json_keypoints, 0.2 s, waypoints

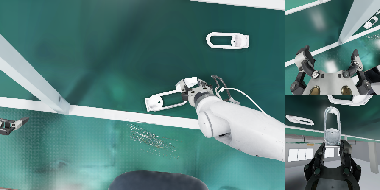R 503 -105 201, 59 26 -76, -42 91 -2, 48. L 346 455 251, 74 -29 -61, -36 -93 1, 121. Camera 182 20 1312, 23 3 -97, 12 -99 0
{"right": {"points": [432.0, -136.4, 292.0, 517.4, -135.9, 201.2, 488.9, -74.5, 200.0]}, "left": {"points": [257.8, 490.5, 324.1, 320.7, 389.6, 251.9, 371.7, 520.6, 250.3]}}

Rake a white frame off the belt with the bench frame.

{"right": {"points": [475.3, -177.1, 291.1, 554.6, -162.0, 201.5, 545.6, -139.0, 200.8]}}
